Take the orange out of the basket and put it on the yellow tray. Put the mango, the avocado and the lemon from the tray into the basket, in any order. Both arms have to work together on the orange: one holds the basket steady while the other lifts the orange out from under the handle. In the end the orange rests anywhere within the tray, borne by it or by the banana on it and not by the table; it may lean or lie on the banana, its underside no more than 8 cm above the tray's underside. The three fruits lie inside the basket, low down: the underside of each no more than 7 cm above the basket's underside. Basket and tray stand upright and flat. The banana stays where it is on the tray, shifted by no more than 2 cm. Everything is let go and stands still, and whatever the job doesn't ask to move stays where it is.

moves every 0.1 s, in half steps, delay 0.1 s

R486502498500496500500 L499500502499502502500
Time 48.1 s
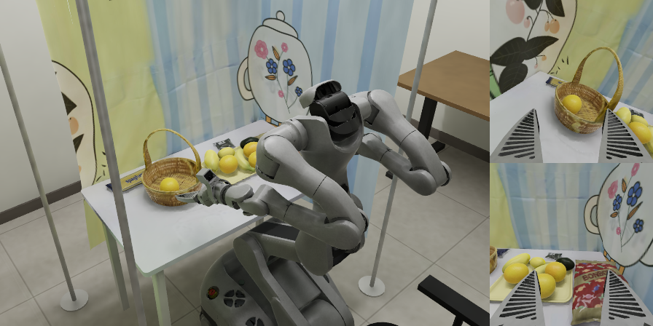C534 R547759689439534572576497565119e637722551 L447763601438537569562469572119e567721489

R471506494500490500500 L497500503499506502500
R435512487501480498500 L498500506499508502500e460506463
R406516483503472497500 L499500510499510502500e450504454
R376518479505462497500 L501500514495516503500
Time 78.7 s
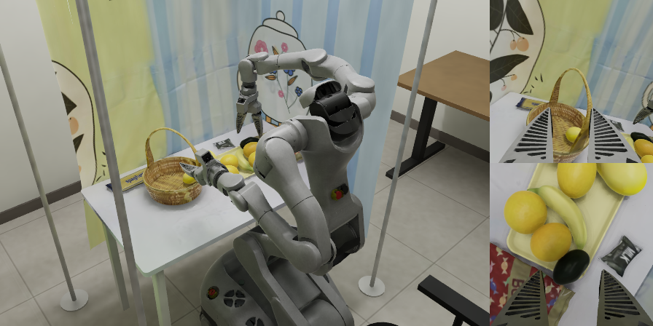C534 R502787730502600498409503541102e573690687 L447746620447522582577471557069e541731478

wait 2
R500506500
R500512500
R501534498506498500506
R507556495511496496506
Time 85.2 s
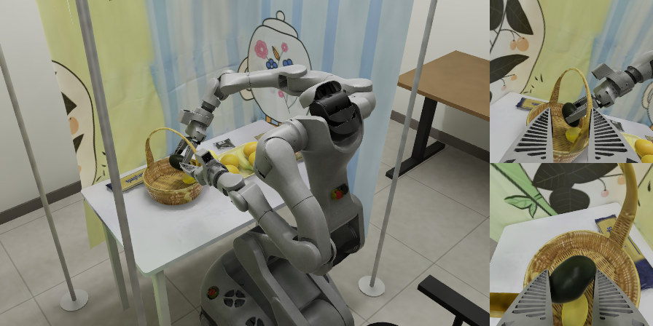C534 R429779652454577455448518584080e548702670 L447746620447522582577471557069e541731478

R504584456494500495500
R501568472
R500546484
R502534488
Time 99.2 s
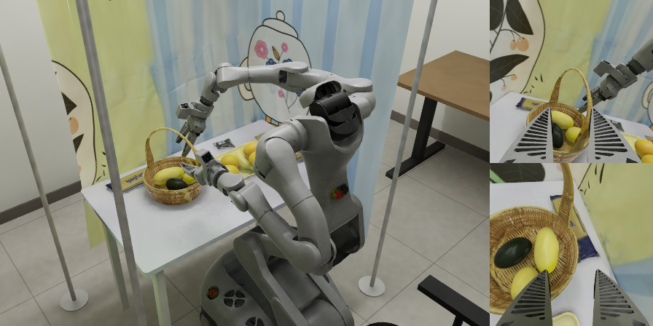C534 R429776681454589497463484592083e547697671 L447746620447522582577471557069e541731478

hold
hold
hold
hold
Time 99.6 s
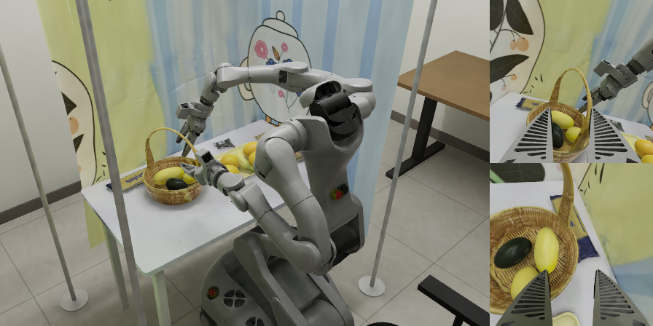C534 R429776681454589497463484592083e547697671 L447746620447522582577471557069e541731478

done
